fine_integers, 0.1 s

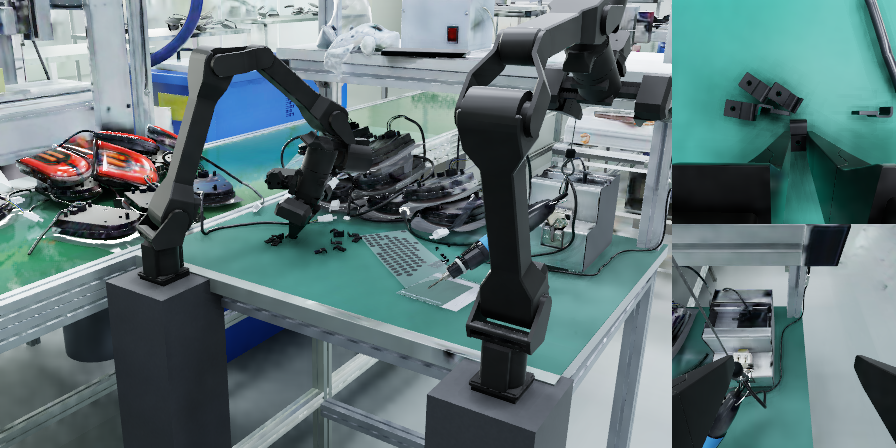R 349 -315 291, 78 -2 -62, -2 -100 0, 85. L 280 241 14, -10 32 -94, 94 34 2, 10. Camera -777 -592 489, 78 54 -32, 57 -82 0
34948,-31454,29074,28197,-302,13627,8546,27984,24056,1402,-16415,-23331,-3061,957

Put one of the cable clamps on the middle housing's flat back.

34945,-31462,29094,28188,-298,13633,8547,28106,23953,4285,-16454,-23272,-3046,539
